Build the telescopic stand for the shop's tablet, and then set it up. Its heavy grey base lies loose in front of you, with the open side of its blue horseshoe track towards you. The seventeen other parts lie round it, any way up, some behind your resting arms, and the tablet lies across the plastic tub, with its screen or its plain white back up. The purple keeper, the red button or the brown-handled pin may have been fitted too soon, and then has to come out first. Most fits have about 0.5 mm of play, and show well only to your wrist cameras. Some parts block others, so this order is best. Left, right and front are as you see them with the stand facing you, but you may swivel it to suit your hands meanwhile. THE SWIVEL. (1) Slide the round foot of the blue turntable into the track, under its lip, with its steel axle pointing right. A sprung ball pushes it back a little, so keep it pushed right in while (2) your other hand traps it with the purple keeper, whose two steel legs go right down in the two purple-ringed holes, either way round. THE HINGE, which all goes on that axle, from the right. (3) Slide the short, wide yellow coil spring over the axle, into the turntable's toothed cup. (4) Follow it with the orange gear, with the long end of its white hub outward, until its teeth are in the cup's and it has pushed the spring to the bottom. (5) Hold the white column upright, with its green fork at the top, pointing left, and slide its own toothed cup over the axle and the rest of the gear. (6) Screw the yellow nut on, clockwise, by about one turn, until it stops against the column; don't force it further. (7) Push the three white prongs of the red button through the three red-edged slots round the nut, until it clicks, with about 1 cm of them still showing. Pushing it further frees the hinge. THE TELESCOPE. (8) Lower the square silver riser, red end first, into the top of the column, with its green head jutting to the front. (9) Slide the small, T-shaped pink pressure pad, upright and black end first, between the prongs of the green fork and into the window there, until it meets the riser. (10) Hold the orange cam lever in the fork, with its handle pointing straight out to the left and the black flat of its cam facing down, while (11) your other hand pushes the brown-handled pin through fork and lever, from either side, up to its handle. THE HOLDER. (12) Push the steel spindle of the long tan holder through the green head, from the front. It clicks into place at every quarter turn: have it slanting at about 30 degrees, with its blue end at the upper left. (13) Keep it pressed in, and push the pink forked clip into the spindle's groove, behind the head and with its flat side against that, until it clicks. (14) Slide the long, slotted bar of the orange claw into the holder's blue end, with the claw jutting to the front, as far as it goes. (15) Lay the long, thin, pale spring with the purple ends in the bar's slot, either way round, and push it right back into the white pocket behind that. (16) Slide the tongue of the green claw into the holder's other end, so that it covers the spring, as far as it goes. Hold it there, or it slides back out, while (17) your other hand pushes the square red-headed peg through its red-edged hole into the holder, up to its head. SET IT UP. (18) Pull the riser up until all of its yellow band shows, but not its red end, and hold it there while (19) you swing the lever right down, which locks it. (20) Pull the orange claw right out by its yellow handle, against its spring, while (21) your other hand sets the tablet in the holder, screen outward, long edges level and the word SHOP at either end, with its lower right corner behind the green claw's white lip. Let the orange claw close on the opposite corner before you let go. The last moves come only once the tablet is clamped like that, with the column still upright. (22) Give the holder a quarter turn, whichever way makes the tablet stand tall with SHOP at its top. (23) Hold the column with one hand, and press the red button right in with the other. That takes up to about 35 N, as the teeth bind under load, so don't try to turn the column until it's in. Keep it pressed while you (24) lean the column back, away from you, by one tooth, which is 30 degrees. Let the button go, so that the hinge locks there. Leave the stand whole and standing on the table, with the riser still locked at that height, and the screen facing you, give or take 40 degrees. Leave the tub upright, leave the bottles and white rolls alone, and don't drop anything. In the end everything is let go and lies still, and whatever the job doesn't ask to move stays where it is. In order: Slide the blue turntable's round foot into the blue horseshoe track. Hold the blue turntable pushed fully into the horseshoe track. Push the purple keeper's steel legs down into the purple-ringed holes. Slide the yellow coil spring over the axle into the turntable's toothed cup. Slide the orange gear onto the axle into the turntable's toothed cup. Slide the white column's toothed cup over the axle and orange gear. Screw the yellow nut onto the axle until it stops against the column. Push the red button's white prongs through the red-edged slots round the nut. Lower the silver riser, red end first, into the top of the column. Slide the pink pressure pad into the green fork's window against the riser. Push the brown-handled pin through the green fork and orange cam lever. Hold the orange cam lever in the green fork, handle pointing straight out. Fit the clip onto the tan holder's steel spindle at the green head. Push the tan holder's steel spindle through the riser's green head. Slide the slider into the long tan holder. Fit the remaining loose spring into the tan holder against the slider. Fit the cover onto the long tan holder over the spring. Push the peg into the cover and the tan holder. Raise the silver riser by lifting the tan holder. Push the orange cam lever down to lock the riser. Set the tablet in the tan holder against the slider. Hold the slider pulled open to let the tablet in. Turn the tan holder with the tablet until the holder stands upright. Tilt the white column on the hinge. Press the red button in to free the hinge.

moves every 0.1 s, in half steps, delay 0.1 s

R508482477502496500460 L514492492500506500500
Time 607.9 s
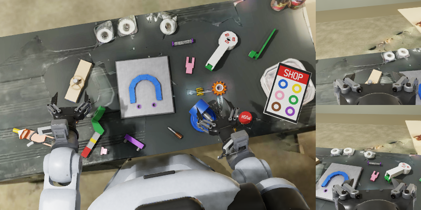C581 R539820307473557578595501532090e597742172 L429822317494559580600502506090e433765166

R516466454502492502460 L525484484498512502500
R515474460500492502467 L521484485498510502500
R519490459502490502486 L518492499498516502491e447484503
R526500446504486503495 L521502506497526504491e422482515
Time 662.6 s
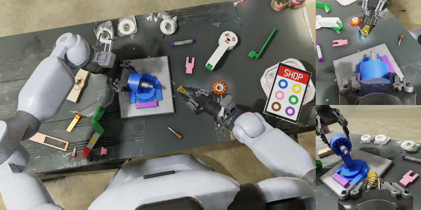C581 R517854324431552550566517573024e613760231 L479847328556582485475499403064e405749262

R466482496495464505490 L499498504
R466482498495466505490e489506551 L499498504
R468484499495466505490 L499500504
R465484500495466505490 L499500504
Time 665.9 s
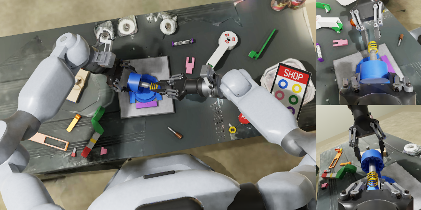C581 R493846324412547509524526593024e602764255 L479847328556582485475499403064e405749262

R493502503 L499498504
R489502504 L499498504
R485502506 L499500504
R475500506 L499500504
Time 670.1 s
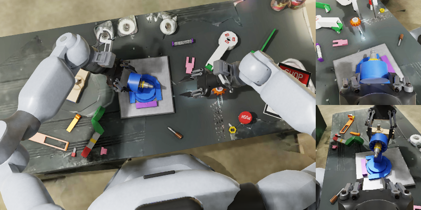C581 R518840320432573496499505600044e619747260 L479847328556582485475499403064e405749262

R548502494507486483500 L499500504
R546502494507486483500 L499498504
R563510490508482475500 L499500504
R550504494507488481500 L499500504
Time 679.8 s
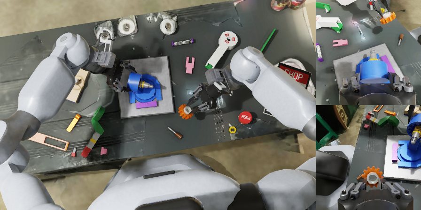C581 R521845303442575468474520595027e613752261 L479847328556582485475499403064e405749262

R426444495474538558490e484540440 L499500504
R449442514478544555490e484534436 L499500504
R472444532481546552490e487530435 L499500504
R495450544486546548490e484528436 L499500504
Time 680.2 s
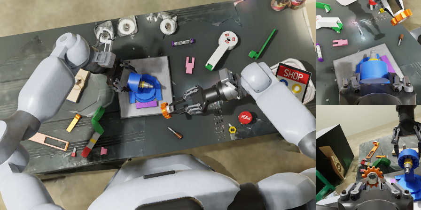C581 R506830304407534483494530595027e610760248 L479847328556582485475499403064e405749262

R516458551489546543490e486522441 L499498504
R532468548490546535490e487516443 L499500504
R541478546493540527490e490512450 L499500504
R543486536494534521490e491510460 L499498504
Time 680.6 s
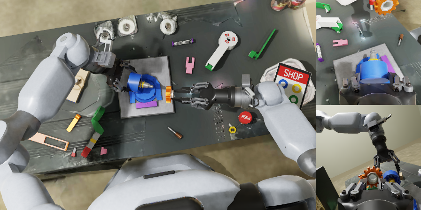C581 R512821315401507512514537592027e608764238 L479847328556582485475499403064e405749262

R536492526495526515490e491508470 L499500504
R522498514498516510490e493504481 L499500504
R507500505499506504490e495504493 L499500504
L499500504
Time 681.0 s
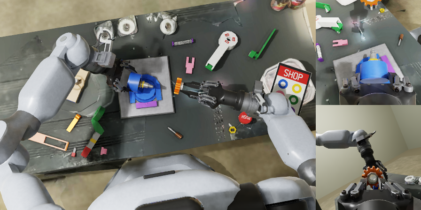C581 R517820319403500524522540589027e607765233 L479847328556582485475499403064e405749262

L499500504
R497502495 L499500504
R497502495 L499500504
L499500504
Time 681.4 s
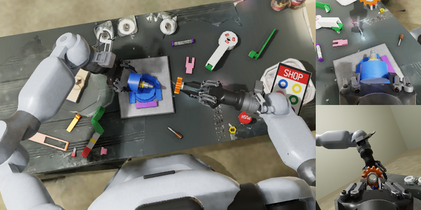C581 R517820319403500525523540589027e607765233 L479847328556582485475499403064e405749262

L499500504
L499500504
L499500504
L499500504
L499500504
L499498504
L499498504
L499500504
R494476499500504500490 L501500506500508500490
R488454498500508500490 L501500508500518500490
R475486494502510500490 L500500510500520500490
R463532490502510500490 L500500510500518500490
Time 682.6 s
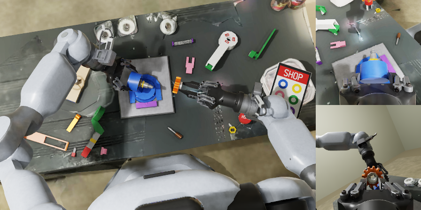C581 R515816319404500529527539588027e607764229 L479847329554582480466499406064e408749265

R467544488498508502490 L501500508500512500490
R481554493498508502490 L501500506500510500490
R488564498500512500490 L501500506500514500490
R485570495498510500490 L501500506500514500490
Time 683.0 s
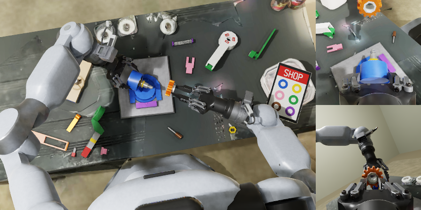C581 R510825318406499535532539586027e602768227 L479847330553581475458499409064e412748269

R484570497498510500490 L501500506502506500490e509484520
R486566502498510500490 L499500504e498484512
R488556498498508500490 L499500504
R487544502498506498490 L501500504
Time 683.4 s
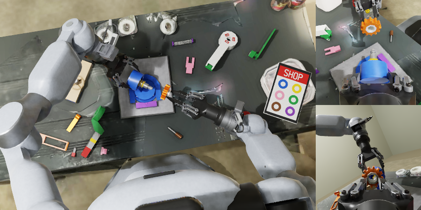C581 R506839317409499542538540583027e592773228 L479847330552581473454500411064e414746272

R485534507498506498490 L501500504
R483526507 L501500504
R489518504500504500490 L501500504
R491508507e480508501 L501500504e500488510
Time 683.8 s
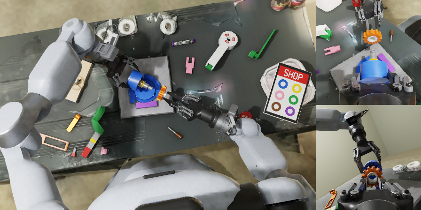C581 R503845318411500545541540582027e587776229 L479847330552581473454500411064e413745273

R486504508 L501500504e500486512
R488500512 L499500504
R490500510 L501500504
R488500510 L501500504
